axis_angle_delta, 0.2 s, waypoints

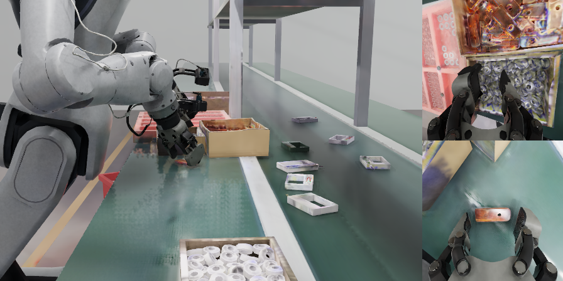R 249 -10 14, 34 37 -86, 74 -67 0, 77. L 253 179 80, 51 30 -81, 2 -94 -34, 27. Camera 282 -1275 309, 2 98 -19, 100 -2 0

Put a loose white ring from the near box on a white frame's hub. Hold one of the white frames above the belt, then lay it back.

right position: 0.3 -0.4 2.4; rotation: -0.44 -0.17 0.88 0.6; gripper: 7.8
left position: 0.0 0.0 0.0; rotation: -0.83 -0.07 0.55 0.1; gripper: 2.7
